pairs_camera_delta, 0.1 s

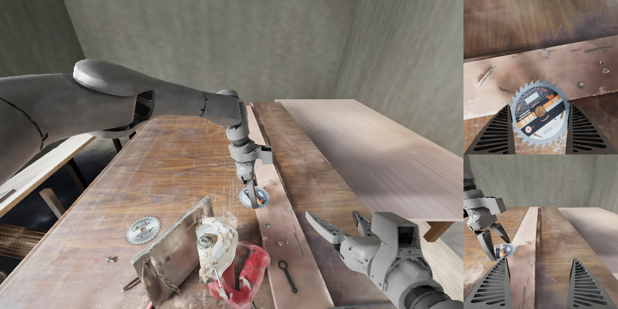R 272 165 507, -3 -20 98, 100 1 4, 119. L 91 156 731, 25 82 51, -11 55 -83, 108. Base. Camera 604, 0 -84 -54

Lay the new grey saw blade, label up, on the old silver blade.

R: position x=+0 y=+0 z=+0 | L: position x=-53 y=-7 z=+3 rotation rx=+1.5 ry=+5.0 rz=+3.4 grip=-5 | base forward=+0 left=+0 turn_left=+0.0
